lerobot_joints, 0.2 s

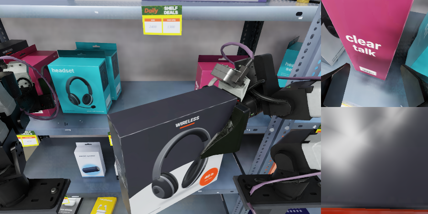R joints 35 40 11 0 -80 -26, 26 -89 155, -46 89 -8, 89 46 -2, 62. L joints 18 93 3 83 0 0, 316 410 86, 95 29 -13, 30 -95 0, 87. Camera -256 -4 424, 84 -3 -55, -3 -100 1
{"right_j1.pos": 35.4, "right_j2.pos": 39.5, "right_j3.pos": 11.4, "right_j4.pos": 0.2, "right_j5.pos": -80.5, "right_j6.pos": -26.4, "right_grip.pos": 72, "left_j1.pos": 17.6, "left_j2.pos": 93.1, "left_j3.pos": 3.1, "left_j4.pos": 82.6, "left_j5.pos": 0.3, "left_j6.pos": 0.1, "left_grip.pos": 100}

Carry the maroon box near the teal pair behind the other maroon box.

{"right_j1.pos": 35.4, "right_j2.pos": 39.5, "right_j3.pos": 11.4, "right_j4.pos": 0.2, "right_j5.pos": -80.5, "right_j6.pos": -26.4, "right_grip.pos": 24, "left_j1.pos": 17.6, "left_j2.pos": 93.1, "left_j3.pos": 3.1, "left_j4.pos": 82.6, "left_j5.pos": 0.3, "left_j6.pos": 0.1, "left_grip.pos": 100}
